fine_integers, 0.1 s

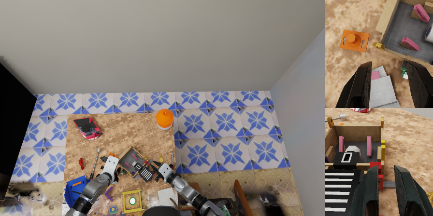R 304 34 67, 65 72 -25, 74 -67 0, 14. L 293 205 84, 56 -19 -81, -37 -93 -5, 32. Camera 73 13 1146, 44 -3 -90, -3 -100 2
30375,3409,6716,-19699,-8715,-15205,1391,29333,20532,8421,28593,-5755,9487,3249

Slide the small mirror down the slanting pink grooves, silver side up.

30352,3425,6687,-19702,-8723,-15192,1292,28135,22592,6524,30363,-2419,5835,3206
